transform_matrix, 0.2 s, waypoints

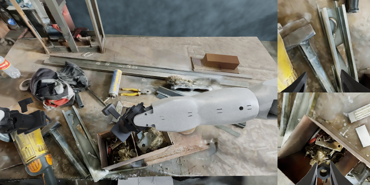R 329 146 226, 7 41 -91, 80 -57 -19, 18. L 375 503 186, 27 -6 -96, 35 -92 16, 50. Base. Head 0 58. Camera 160 61 807, 53 0 -85, 0 -100 0
right matrix: 0.593 0.802 0.073 0.329 0.713 -0.565 0.414 0.146 0.374 -0.193 -0.907 0.226; gripper: 0.018
left matrix: 0.895 0.351 0.275 0.375 0.380 -0.923 -0.059 0.503 0.233 0.157 -0.960 0.186; gripper: 0.050
base: 0.000 0.000 0.000
head: 0.000 1.017

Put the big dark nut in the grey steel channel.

right matrix: 0.581 0.811 0.069 0.332 0.724 -0.554 0.411 0.162 0.372 -0.189 -0.909 0.222; gripper: 0.000
head: 0.000 1.019
